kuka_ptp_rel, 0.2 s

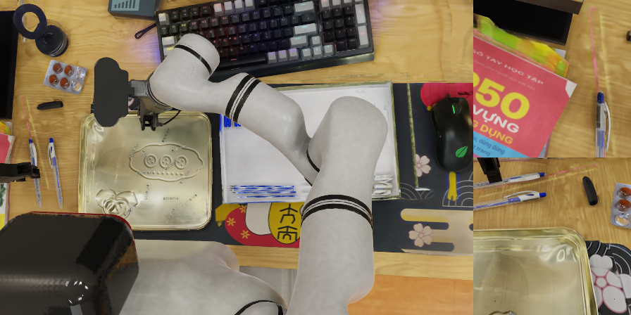R joints 56 116 -121 -70 -118 -66 144, 301 105 19, 0 50 -86, 100 2 1, 2. L joints -7 -63 116 121 -64 -84 -54, 178 327 35, 0 0 -100, 20 -98 0, 24. Camera 141 -208 854, 8 16 -98, 1 -99 -16

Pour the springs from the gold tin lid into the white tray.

R: PTP_REL {A1 1.04, A2 -1.54, A3 -2.54, A4 -0.06, A5 2.32, A6 2.04, A7 1.11}
R: GRIP(0.0)
L: GRIP(24.3)
